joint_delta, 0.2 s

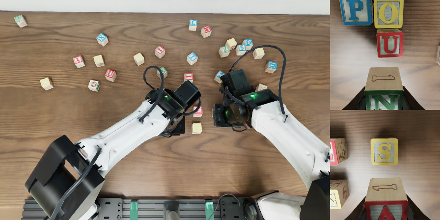R joints 16 88 54 -46 0 17, 278 -169 72, 15 4 -99, 0 -100 -4, 30. L joints -44 102 71 -54 0 -44, 246 11 76, 7 -6 -100, 0 -100 6, 29. Camera 62 34 787, 32 -2 -95, 0 -100 2

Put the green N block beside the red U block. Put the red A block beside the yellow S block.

R503500497504503502485 L502510500503511503484
